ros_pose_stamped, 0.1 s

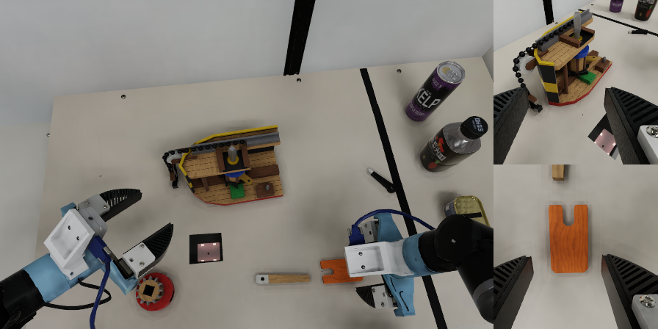R 166 -256 46, 2 28 -96, 100 -4 1, 65. L 281 104 155, 57 -71 -41, -78 -62 0, 71. Camera 121 -39 710, 38 -4 -92, -11 -99 0
right_pose: {position: {x: 0.1660, y: -0.2559, z: 0.0463}, orientation: {x: -0.714, y: -0.686, z: -0.103, w: 0.095}}
right_gripper: {position: 0.0652}
left_pose: {position: {x: 0.2813, y: 0.1044, z: 0.1554}, orientation: {x: 0.755, y: -0.367, z: 0.490, w: 0.235}}
left_gripper: {position: 0.0707}

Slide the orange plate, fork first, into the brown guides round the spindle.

right_pose: {position: {x: 0.1671, y: -0.2549, z: 0.0317}, orientation: {x: -0.711, y: -0.689, z: -0.102, w: 0.096}}
right_gripper: {position: 0.0597}
left_pose: {position: {x: 0.2813, y: 0.1045, z: 0.1557}, orientation: {x: 0.754, y: -0.367, z: 0.491, w: 0.235}}
left_gripper: {position: 0.0717}
